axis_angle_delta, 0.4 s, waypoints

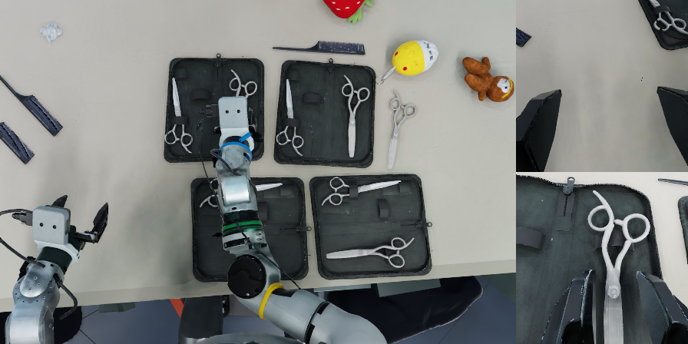R 435 -16 29, 81 -12 -58, -7 -99 11, 34. L 267 273 92, 81 -22 -54, -26 -97 0, 70. Camera 152 -9 845, 19 -4 -98, -9 -100 2

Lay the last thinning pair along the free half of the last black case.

right position: 0.0 -1.4 2.9; rotation: 0.36 0.59 -0.72 1.4; gripper: 3.4
left position: 0.0 0.0 0.0; rotation: 0.45 0.56 0.69 0.1
